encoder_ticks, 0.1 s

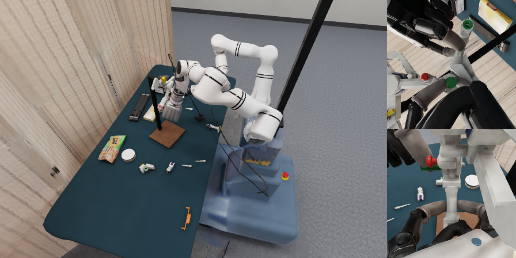R joints 82 -86 24 -113 6 91 2, 464 -2 249, 32 82 -47, 93 -36 1, 14, tips 14 97 113, 4 115 148, -8 77 94, -25 82 78, -43 76 77. L joints -106 -55 -18 -78 -118 64 33, 449 40 294, 65 -70 -30, 20 54 -82, 11, tips 16 97 111, 44 110 138, 34 76 79, 51 74 70, 61 81 51. Camera 133 785 1053, 15 -63 -76, -97 -24 0
2977,1070,2317,762,2120,3081,2066,14,14,97,113,4,115,148,-8,77,94,-25,82,78,-43,76,77,843,1423,1844,1160,700,2773,2429,11,16,97,111,44,110,138,34,76,79,51,74,70,61,81,51

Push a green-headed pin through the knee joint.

2978,1070,2317,762,2120,3081,2066,6,14,97,113,4,114,148,-8,77,94,-25,82,78,-43,76,77,843,1424,1844,1154,704,2767,2422,2,16,97,111,43,109,138,34,76,79,51,74,70,61,81,51
